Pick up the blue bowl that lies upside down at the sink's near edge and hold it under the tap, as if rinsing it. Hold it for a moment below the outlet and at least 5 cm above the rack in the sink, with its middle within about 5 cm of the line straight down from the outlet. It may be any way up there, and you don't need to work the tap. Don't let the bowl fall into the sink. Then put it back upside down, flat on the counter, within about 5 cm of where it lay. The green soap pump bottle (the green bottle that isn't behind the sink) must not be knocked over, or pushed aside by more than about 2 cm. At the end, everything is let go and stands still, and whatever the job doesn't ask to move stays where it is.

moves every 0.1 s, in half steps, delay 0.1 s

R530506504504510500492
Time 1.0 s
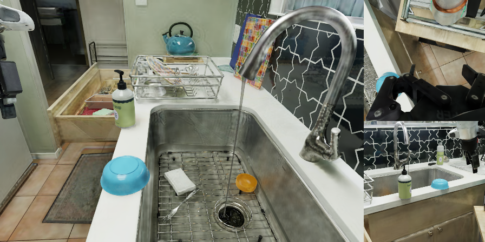C528 R413558350510594466409523535088e358482265

R558512507511520499492
R574516510513524500493
R590520510515528499500
R597522511515530499500
R600524512514532497500
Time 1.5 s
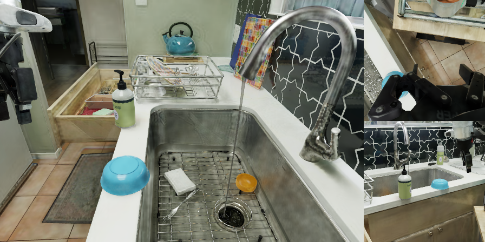C528 R422560352506596472414519547080e358480268

R602524511514532497500
R602524513516534496500
R601522513516532496500
R603522514516534496500
R603520514514534497500
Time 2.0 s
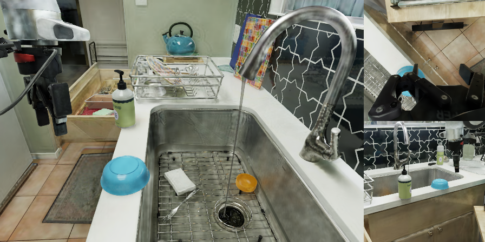C528 R440565354501599483426512566080e362476276

R604520516514534497500
R605522518515534499500
R601522518515532499500
R590520519513530500500
R572516520512526500500
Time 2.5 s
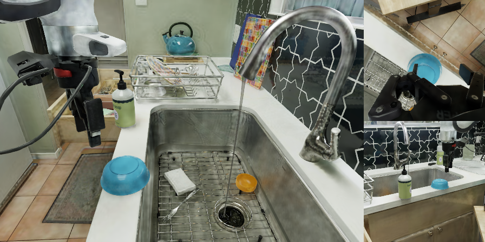C528 R456570355501600492439507579080e368473283

R561512519510520501500
R551510518509516500500
R545508516507512501500
R539506513507512501500
R534504511507510501500
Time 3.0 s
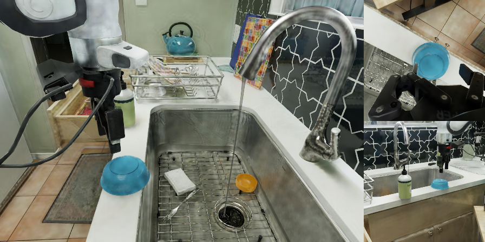C528 R465574356500600496447503585080e374471289

R531502511506508499500
R529500512504508500500
R529500512504508500500
R528500510504508500500
R524500510504506500500
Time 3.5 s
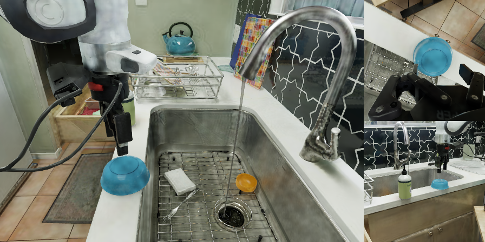C528 R469575357500600498449502586080e377471291

R518498508504506500500
R514496508504504500500
R511494508
R510492506
R510492506
R510494506
R510494506
R510494506
R510494506
R510494506
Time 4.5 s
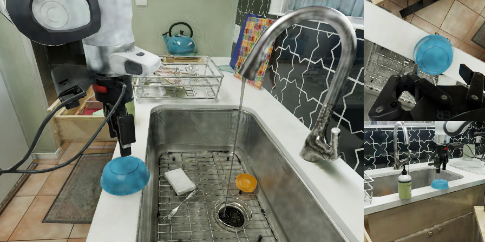C528 R470575357500600498450501587080e378470291

R509494504
R506496503
R504498503
hold
hold
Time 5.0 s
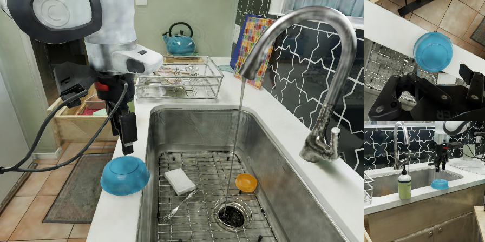C528 R471575358500600500451500587080e378470292

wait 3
R497520499
R495540498
R494556497
R490564494
R490552494
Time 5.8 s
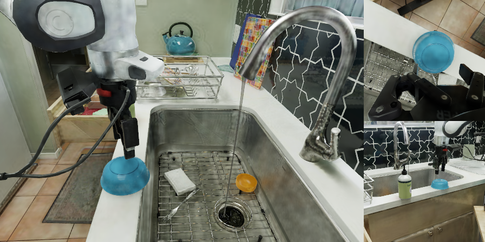C528 R472580358500600500452501587080e380470293

R491544496
R491534496
R491530496
R491526496
R491526496
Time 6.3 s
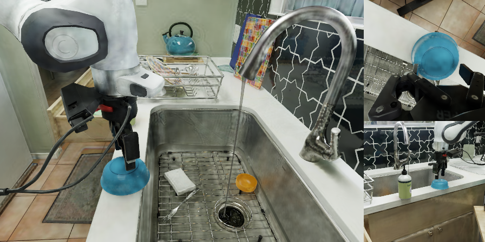C528 R471586358500600499452501588080e383470296

R491526496
R491526496
R491524496
R491518496
R491512496
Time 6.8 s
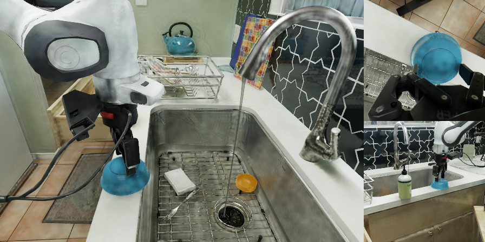C528 R472590358500600499452501588080e384470297

R491508496
R491506496
R491504496
R494502497
R495498498
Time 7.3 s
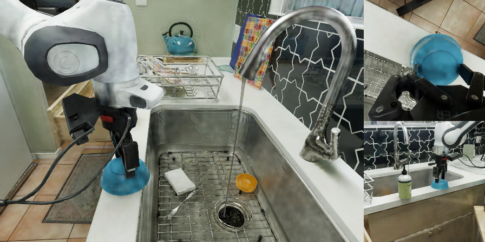C528 R471591358500600499452501587080e384470297

R495496498
R495496498
R495496498
R495496498
R495496498
R495496498
R496496497
R497496499
hold
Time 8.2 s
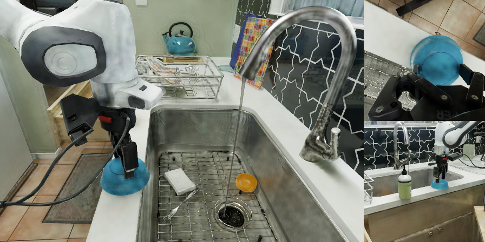C528 R470591357500600500451500587080e384470297

hold
hold
hold
hold
R500500500500500500460
R502500499500500500460
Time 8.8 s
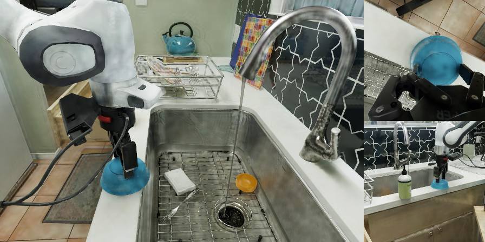C528 R470591357500600500451500587078e383470296

R502500499500500500460
R498508496496500502460
R496514497497500504460
R499512498497500504460
R499512498497500504460
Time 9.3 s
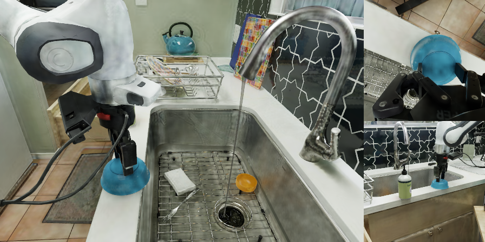C528 R471589358501600501451500587066e382470295

R499512498
R499512498
R499512498
R499512498
R499512498
R499512498
R499512498
R499512498
R499512498
R499512498
R499512498
R499512498
R499512498
R499512498
R499512498
R499512498
R499512498
R499488498
R500464500
R522434506499502498490
R547406515504502491490
R575412525509502484490
R590428526511500478490
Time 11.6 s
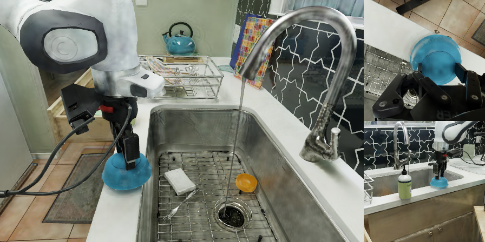C528 R475582359503600502451500587066e383470295

R597448527511500478490
R605470529512500475490
R613486532511500474490
R617494534511500474490
R590494526506500481490
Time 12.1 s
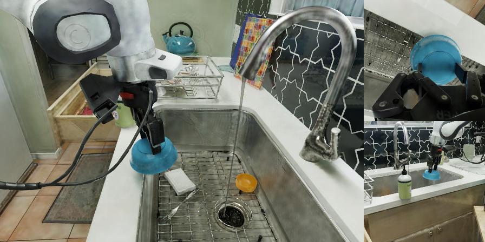C528 R490578364516598510451499587066e386470298

R590494528506500481490
R597492532509500479490
R609492534512500475490
R587492526510500481490
R590494526510500481490
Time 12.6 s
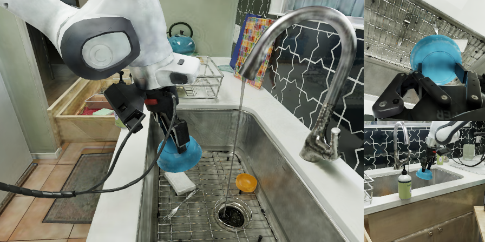C528 R504580368526596515452500587066e394471304

R595494532511500478490
R607492537512500475490
R584490529508500482490
R590494531508500482490
R592492532509500479490
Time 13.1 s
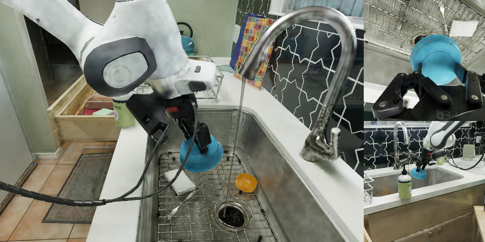C528 R516582372535592519452500588066e402473310

R596490534511500478490
R587490530509498479490
R577490529508498482490
R568488529508498485490
R558484527508498486490
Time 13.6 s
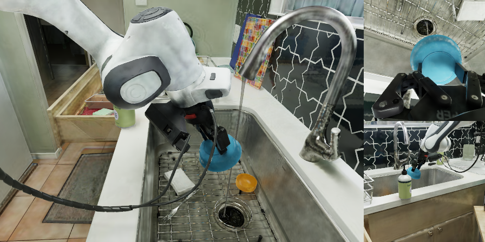C528 R529584375543587524452500588066e409476316

R551482527507500487490
R545480523505500488490
R539480522506500490490
R537480523506498490490
R537480521506498490490
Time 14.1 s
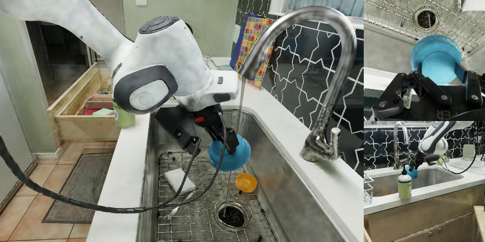C528 R534585377547585525452500588066e413478319

R537480521506498490490
R530478518504498491490
R525478516505498493490
R520476516503500494490
R518476515503500494490
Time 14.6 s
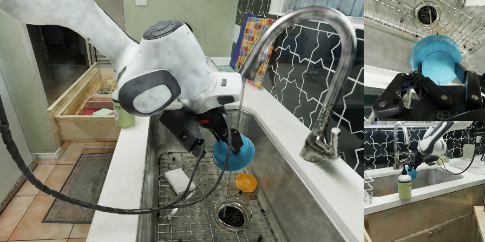C528 R536586378548584526452500588066e415479320

R517474514503500494490
R515476515503500494490
R515476515503500494490
R515476515503500494490
R515476515504500495490
R515476515504500495490
R511480512
R510484510
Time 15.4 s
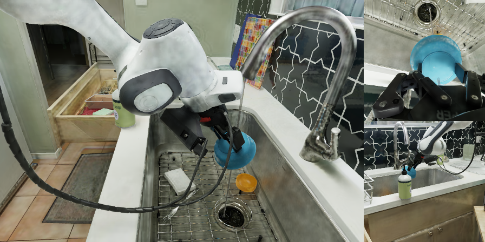C528 R537585378549583527452500588066e415479320

R509486509
R509486509
R509486509
R509486509
R508488507
R505492504
R504496503
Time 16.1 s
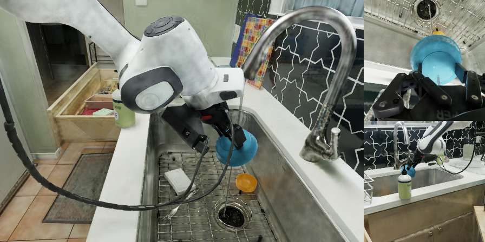C528 R538583379550582527452500587066e415479320

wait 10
R470496491497500506490
R442492481492500511490
R414486472489500517490
R416484471491500516490
R400480463490500519490
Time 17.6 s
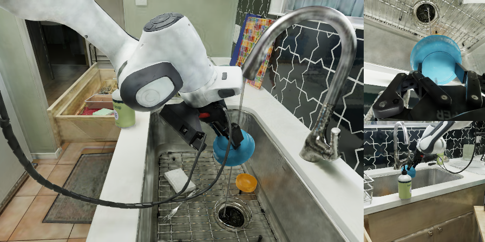C528 R534583379546585525452500588066e412478318

R390478457487500523490
R377480451485500526490
R396482456488500520490
R394480455488500520490
R390484453486500524490
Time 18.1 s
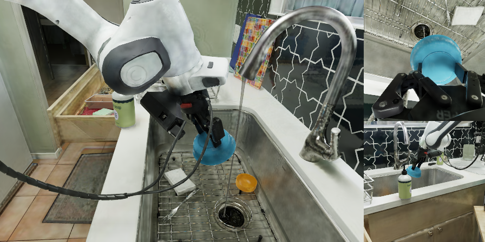C528 R520579375536591520451500587066e404474312

R381484449485500526490
R401486456486500521490
R398484455487500518490
R393486454486500521490
R382486450484500525490
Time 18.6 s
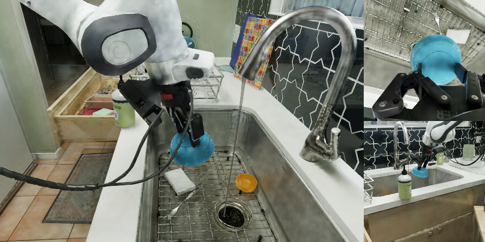C528 R506577370523596514451499587066e396471306

R402486458485500519490
R399486457485502519490
R395488454485502519490
R385490449483502523490
R405492456486500517490
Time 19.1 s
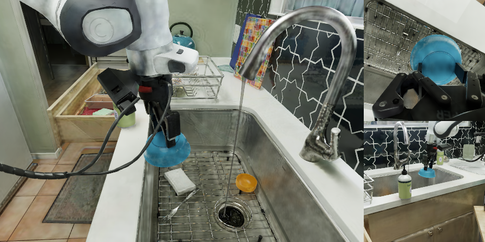C528 R492575367511599508451498587066e390470301

R404496454487500514490
R399504453487502514490
R398508451487502514490
R412528455489502508490
R428540460491500505490
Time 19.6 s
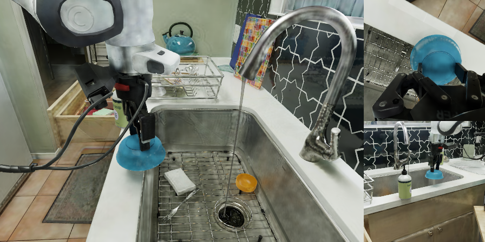C528 R477576362501600503451498587066e384470296

R443548463492500502490
R459550470495502498490
R474544478
R481538481
R484530484
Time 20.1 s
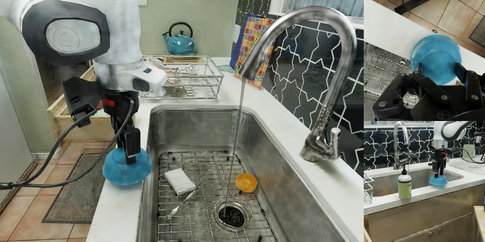C528 R472583359499600502451498587066e382470295

R487526484
R488526486
R489526488
R491528487
R491526487
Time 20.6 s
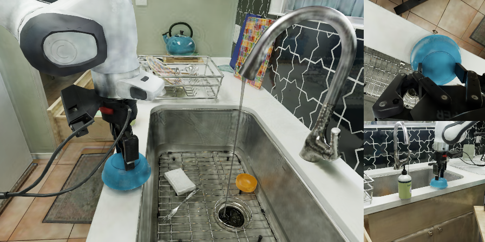C528 R471587359500600502451498587066e383470296

R491522487
R489516488
R490510490
R490508490
R490508490
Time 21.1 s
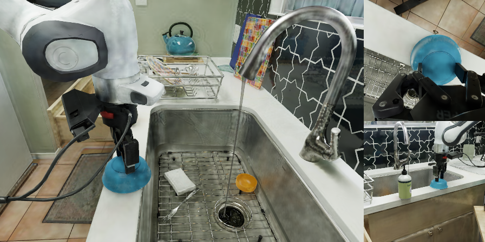C528 R471589359500600502452498587066e384470296

R490508490
R489508488
R492506489
R492506489
R492504489
R492504489
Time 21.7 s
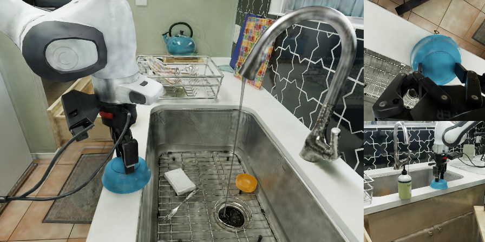C528 R471589359501600500452500587066e384470296

R492504489
R492504489
R492504489
R492504489
R493504490
R493504492
R494504494
R495504496
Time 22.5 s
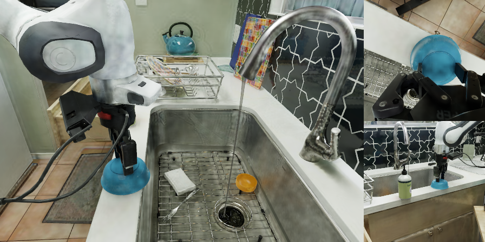C528 R471589358501600500452500588066e383470295

R496504497
R496504497
R496504497
R496504497
R497504499
R497504499
R497504499
R497504499
R497504499
R497504499499500503523
R497504499499500503523
R497504499499500503523
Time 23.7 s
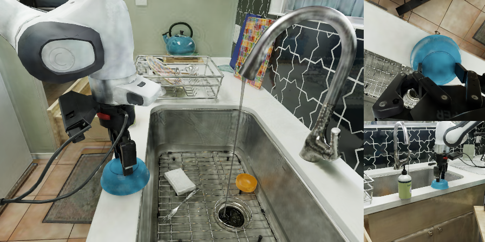C528 R470590357501600500452500588072e383470295

R501500502498500501516
R509490509502498499508
R513486511
R512486509
R512486509
R512486509
R512486509
R512486509
R512486509
R512452509
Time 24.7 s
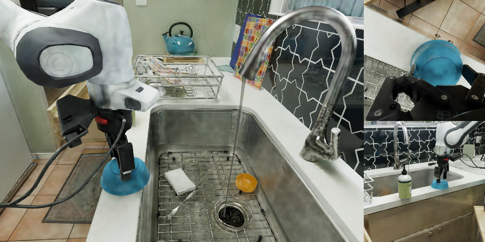C528 R469591357500600499452500588088e382470294

R508420507
R495384498
R482356492
R481388490
R481428490
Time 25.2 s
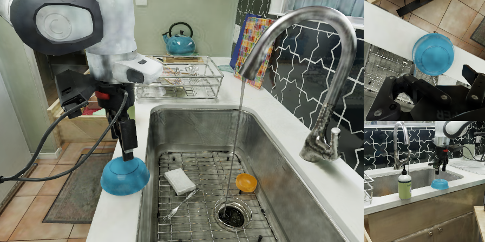C528 R470573358500600501452499588088e379470291

R485472492
R489498492
R493506495494500501500
R493508495494500501500
R493508495
R495506496
R495506496
R495506496
R495506496
R495506496
R497506495
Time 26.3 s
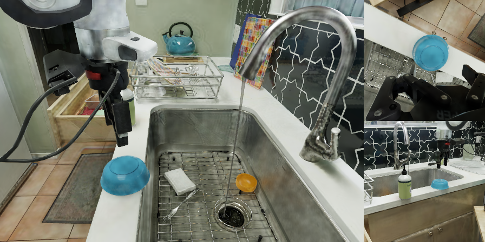C528 R468569357500600501451499587088e375471287

R500504496
R502504495
R503502496
R503500496
R503500496
R503500496
R503500496
R503500496
R503500496
hold
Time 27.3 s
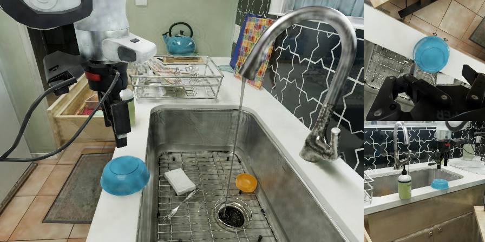C528 R468570357500600500451500587088e375471288

hold
hold
hold
hold
hold
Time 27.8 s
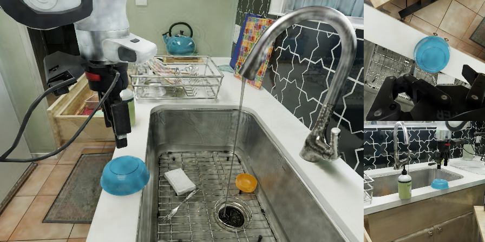C528 R468570357500600499452501588088e375471288

hold
hold
hold
hold
hold
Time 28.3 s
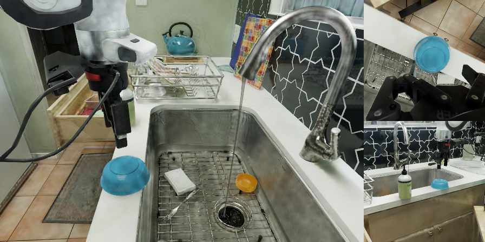C528 R468570357500600499452501588088e375471288

hold
hold
hold
hold
hold
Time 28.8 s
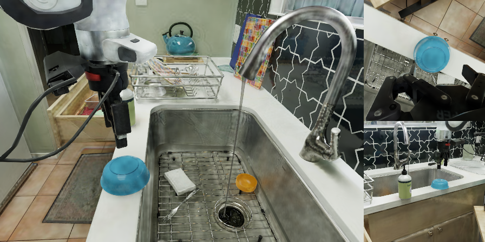C528 R468570357500600499452501588088e375471288

done
